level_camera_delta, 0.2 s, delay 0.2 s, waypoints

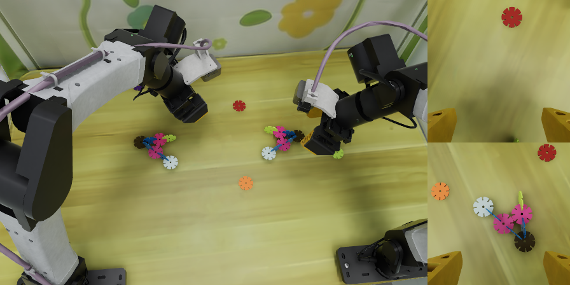R 225 616 340, -48 87 13, 29 2 96, 65. L -24 634 418, 40 89 23, 53 -2 -85, 68. Camera 736, 4 90 44, 100 -4 0

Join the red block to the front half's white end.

R468529493501475503489 L556521523504526496490
